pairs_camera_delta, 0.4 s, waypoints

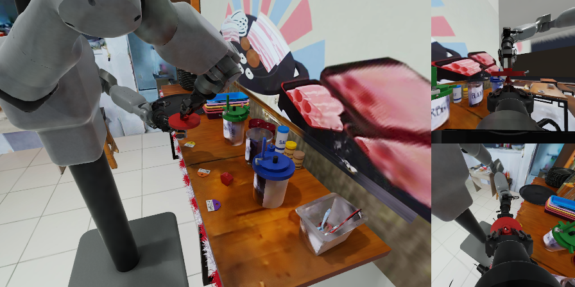R -118 -106 817, -46 38 80, 71 -39 59, 32. L -125 -51 859, 70 31 -64, -71 39 -59, 9. Camera 590, -1 -85 -53

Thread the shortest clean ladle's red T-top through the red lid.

R: position x=+0 y=+11 z=+7 rotation rx=-0.1 ry=-0.1 rz=+0.1 grip=-32 | L: position x=+0 y=+0 z=+0 rotation rx=-0.1 ry=+0.0 rz=+0.0 grip=-9
